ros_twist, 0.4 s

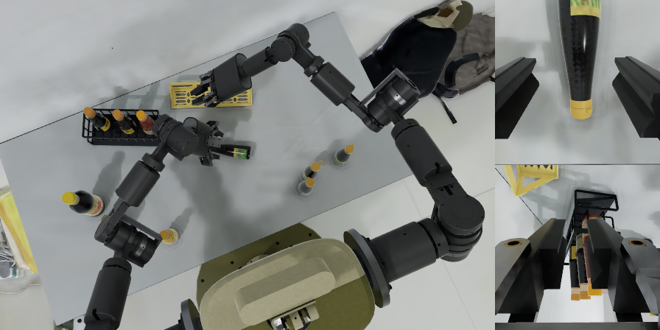R 583 -9 177, 16 66 -73, -98 22 -2, 15. L 452 -11 70, -6 -33 -94, -84 52 -13, 56. Camera 121 34 1503, 17 -7 -98, -39 -92 0

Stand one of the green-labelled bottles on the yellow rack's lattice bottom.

right_twist: {linear: {x: 0.000, y: 0.000, z: 0.000}, angular: {x: 0.00, y: 0.00, z: 0.00}}
right_gripper: {position: 0.017}
left_twist: {linear: {x: -0.007, y: -0.016, z: -0.042}, angular: {x: -0.02, y: 0.00, z: 0.03}}
left_gripper: {position: 0.060}
